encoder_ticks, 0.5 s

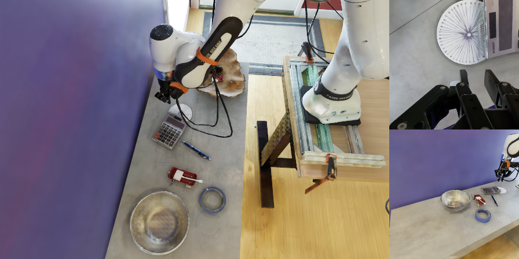R joints 0 33 1 -114 -2 148 40, 606 19 84, 0 0 -100, 58 82 0, 28. Camera 470 595 937, 3 -46 -89, -100 -7 0
2053,2422,2062,748,2024,3735,2497,28

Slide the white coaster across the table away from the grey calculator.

2045,2478,2060,792,2023,3747,2482,28
